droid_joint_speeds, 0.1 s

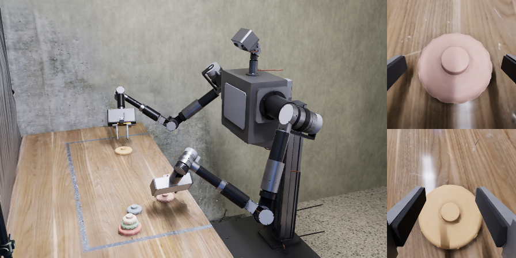R joints 139 -74 -68 -69 46 125 -80, 631 -376 87, 12 69 -71, 99 -17 1, 42. L joints -113 -75 112 -110 -63 94 45, 556 197 35, 1 -71 -71, -100 -2 0, 82. Torso joints 515. Base. Head 0 46. Camera 934 1595 849, -32 -88 -34, -94 34 0

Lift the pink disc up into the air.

[0.00, 0.00, 0.00, 0.00, 0.00, 0.00, 0.00, 0.49, 0.06, -0.04, 0.05, 0.06, 0.09, -0.08, 0.06, 0.00, 0.000, 0.000, 0.000, 0.00, 0.00, 0.00]
